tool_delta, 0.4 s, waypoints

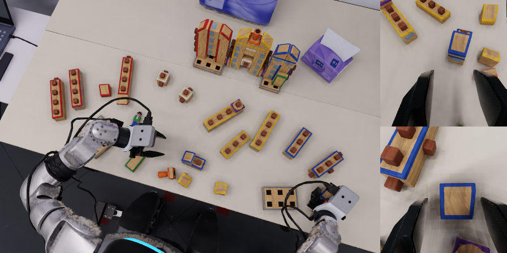R 383 837 49, 42 72 56, 78 2 -62, 54. L -76 748 173, 78 62 -5, -9 4 -99, 40. Camera 857, 0 96 29, 100 0 0

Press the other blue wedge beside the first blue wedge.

R499500505500501500446 L500500500500500500501
